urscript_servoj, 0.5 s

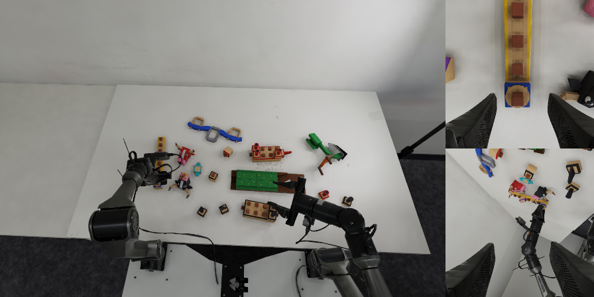R joints 8 42 -34 60 54 74, 169 -113 259, 45 77 -44, -85 23 -47, 60. L joints 8 88 -45 -4 43 4, 272 328 53, 15 1 -99, 11 -99 1, 55. Camera -81 34 996, 48 3 -88, 4 -100 -1
servoj([0.1352, 0.7330, -0.5869, 1.0510, 0.9510, 1.2953]) # right
rq_move(103) # right
servoj([0.1364, 1.5413, -0.7781, -0.0693, 0.7441, 0.0716]) # left
rq_move(115) # left

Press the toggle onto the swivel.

rq_move(102) # right
servoj([-0.0677, 1.5583, -0.9679, -0.0313, 0.8551, -0.0902]) # left
rq_move(130) # left
